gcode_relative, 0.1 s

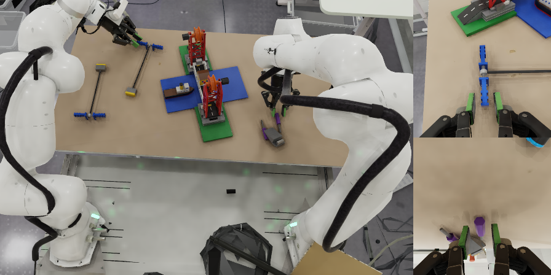R 399 -295 25, -50 -6 -87, 12 -99 0, 30. L 712 271 30, -16 -75 -64, -98 21 0, 27. Camera -224 -27 1051, 44 0 -90, 4 -100 2

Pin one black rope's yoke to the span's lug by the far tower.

T1 G91 G1 X-1.5 Y0.2 Z-1.8 A0.0 B0.0 C0.0 S29.6
T2 G91 G1 X-0.2 Y-1.3 Z-1.2 A0.0 B0.0 C0.0 S26.8
